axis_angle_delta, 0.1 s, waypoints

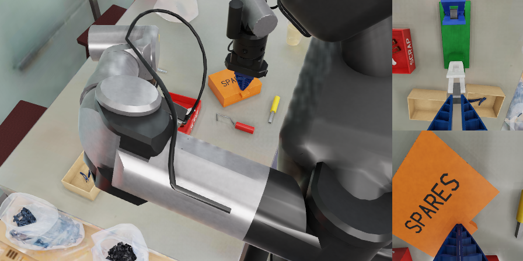R 247 -352 58, 1 0 -100, -100 0 -1, 0. L 407 -20 182, 0 0 -100, -11 99 0, 9. Camera 85 414 937, 22 -53 -82, -92 -38 0

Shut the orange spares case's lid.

right rotation: 0.53 0.67 -0.51 0.2
left position: 0.0 -0.1 -1.6; rotation: -0.96 -0.18 -0.22 0.8; gripper: 0.0
